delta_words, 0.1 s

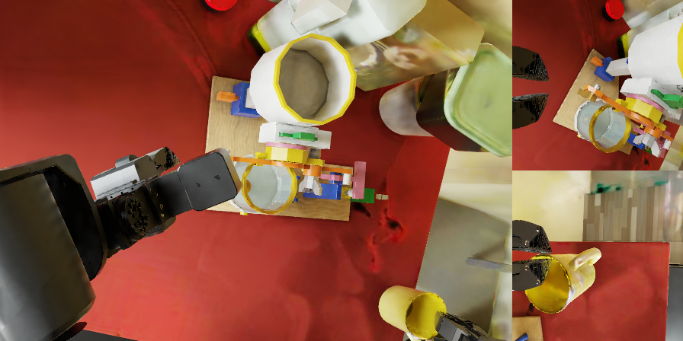R 625 747 -230, 6 96 26, -97 0 25, 6. L 171 716 7, 53 82 23, 40 0 -92, 15. Camera 868, 37 93 1, 93 -37 0

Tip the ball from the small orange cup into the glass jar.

R right 1 down 2 tipaway 0 close 6 L right 0 tipaway 0 open 1
